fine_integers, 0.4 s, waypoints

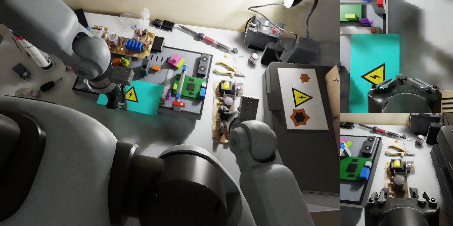R 350 -346 83, 64 3 -77, 5 -100 -1, 49. L 292 0 67, 0 -16 -99, -100 5 -1, 0. Camera -36 -206 865, 39 7 -92, 17 -99 0
34979,-34615,8263,-29332,-679,-10620,4909,29178,44,6677,20809,-21979,1742,0

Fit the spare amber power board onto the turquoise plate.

34986,-34590,8281,-29313,-683,-10626,4964,29997,118,6669,20820,-21989,1715,0
